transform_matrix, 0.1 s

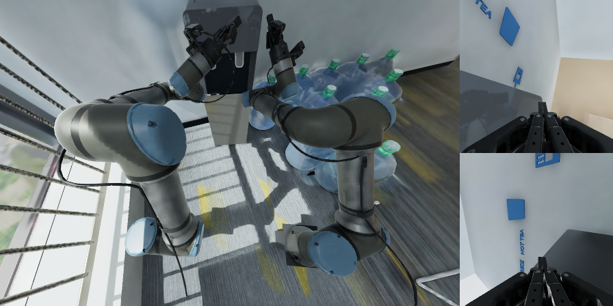R 805 -111 849, 72 36 60, 57 18 -80, 0. L 679 17 878, 64 -66 39, -77 -59 24, 1. Camera 53 -8 1061, 48 7 -87, 7 -100 -4
right matrix: 0.394 0.574 0.718 0.805 -0.916 0.184 0.355 -0.111 0.072 -0.798 0.598 0.849; gripper: 0.000
left matrix: -0.070 -0.769 0.635 0.679 0.457 -0.591 -0.665 0.017 0.887 0.244 0.393 0.878; gripper: 0.001

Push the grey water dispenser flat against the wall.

right matrix: 0.492 0.371 0.788 0.818 -0.865 0.108 0.489 -0.095 0.097 -0.922 0.374 0.857
left matrix: -0.334 -0.665 0.668 0.705 0.372 -0.744 -0.555 -0.022 0.866 0.063 0.496 0.868; gripper: 0.000
